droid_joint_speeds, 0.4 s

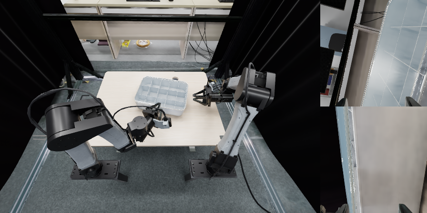R joints -21 131 82 -69 -73 -28, 378 -241 79, 21 94 -26, -8 -24 -97, 35. L joints -60 103 20 78 -30 70, 266 -23 131, 86 -50 -8, -22 -22 -95, 39. Camera -83 -15 647, 57 -2 -82, -1 -100 1

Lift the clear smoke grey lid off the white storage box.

[0.11, -0.12, -0.12, 0.35, -0.04, 0.35, 0.66, 0.00, 0.00, 0.00, 0.00, 0.00, 0.00, 0.61]
